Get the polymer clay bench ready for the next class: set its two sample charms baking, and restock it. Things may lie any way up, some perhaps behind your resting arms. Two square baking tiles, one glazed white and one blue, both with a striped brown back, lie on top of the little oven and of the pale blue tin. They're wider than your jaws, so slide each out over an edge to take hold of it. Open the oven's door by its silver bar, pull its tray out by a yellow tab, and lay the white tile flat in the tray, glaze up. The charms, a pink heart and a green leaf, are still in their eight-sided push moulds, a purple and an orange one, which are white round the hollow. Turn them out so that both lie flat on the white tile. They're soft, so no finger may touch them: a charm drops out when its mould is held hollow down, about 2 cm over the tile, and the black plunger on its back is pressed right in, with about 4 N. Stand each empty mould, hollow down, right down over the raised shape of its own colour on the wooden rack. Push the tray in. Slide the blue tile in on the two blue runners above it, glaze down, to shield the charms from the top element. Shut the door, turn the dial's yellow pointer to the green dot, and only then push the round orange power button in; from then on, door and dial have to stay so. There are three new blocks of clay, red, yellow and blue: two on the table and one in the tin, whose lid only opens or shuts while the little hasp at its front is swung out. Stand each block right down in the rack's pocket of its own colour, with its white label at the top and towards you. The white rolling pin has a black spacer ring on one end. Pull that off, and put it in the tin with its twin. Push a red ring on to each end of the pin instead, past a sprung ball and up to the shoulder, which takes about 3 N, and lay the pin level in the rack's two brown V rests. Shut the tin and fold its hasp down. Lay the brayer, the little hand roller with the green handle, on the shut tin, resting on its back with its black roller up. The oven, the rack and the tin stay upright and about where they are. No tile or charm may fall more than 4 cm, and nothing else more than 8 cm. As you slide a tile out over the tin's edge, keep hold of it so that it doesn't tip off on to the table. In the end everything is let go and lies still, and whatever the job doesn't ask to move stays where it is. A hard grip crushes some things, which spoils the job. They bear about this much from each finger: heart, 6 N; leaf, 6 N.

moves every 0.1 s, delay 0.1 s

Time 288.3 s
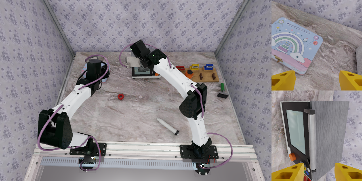C558 R499673404494575566498434575036 L435680398492556583596482521050

R499501502
R499501502
R499501502
R499501502
R499501502
R499501502
R499501502
R499501502
R496504505509499501500
R493508508517498501500
R496509504524497501506
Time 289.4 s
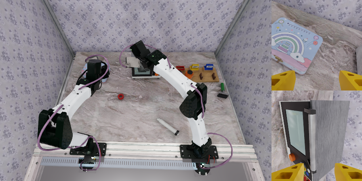C558 R501681404498573568494432573037 L435680398492556583596482521050

R493495502531497504506
R499480497536498508507
R506472494539500510500
R514478496538500511506
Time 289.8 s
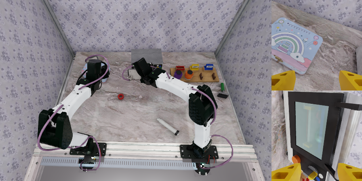C558 R503688400497558581489419558045 L435680398492556583596482521050

R517485501536500512500
R511484505530500511500
R511488511526500511500
R512489516524500511500
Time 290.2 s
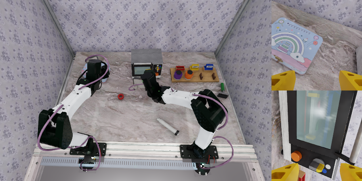C558 R509692398493535593491406534048 L435680398492556583596482521050

R518501518521501509500
R515508515516500506500
R513510508514499504505
R512505503513497504505
